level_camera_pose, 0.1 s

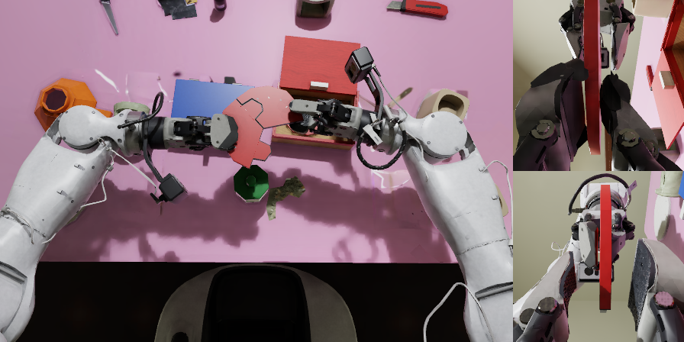R 65 744 239, -97 0 24, 0 100 0, 37. L -42 743 194, 100 0 -3, 0 100 0, 7. Camera 925, 0 98 17, 100 0 0
R516686310403500524500600500037 L489686298600500497500600500007

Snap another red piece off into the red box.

R515686311403500525500600500038 L490686298600500497500600500000
